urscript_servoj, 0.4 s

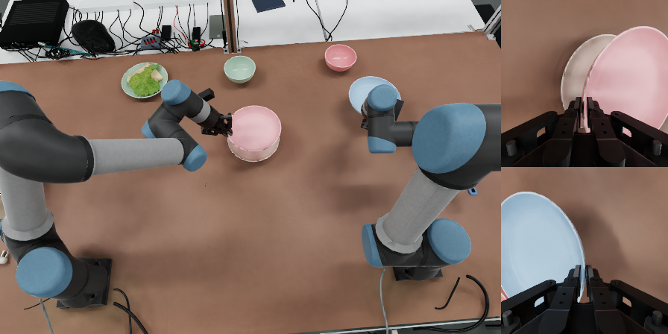R joints -184 -78 135 -172 -101 112, 503 -474 98, 41 -22 -89, -78 42 -46, 7. L joints -232 -61 107 -161 -104 -61, 471 48 105, 6 -47 -88, 10 -88 47, 7. Camera -169 -9 1077, 45 -1 -89, -7 -100 -2
servoj([-3.2128, -1.3677, 2.3503, -2.9998, -1.7657, 1.9541]) # right
rq_move(235) # right
servoj([-4.0457, -1.0638, 1.8733, -2.8061, -1.8163, -1.0687]) # left
rq_move(233) # left

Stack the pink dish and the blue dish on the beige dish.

servoj([-3.2121, -1.3687, 2.3499, -2.9993, -1.7664, 1.9546]) # right
rq_move(254) # right
servoj([-4.0464, -1.0436, 1.8809, -2.8296, -1.8137, -1.0679]) # left
rq_move(255) # left
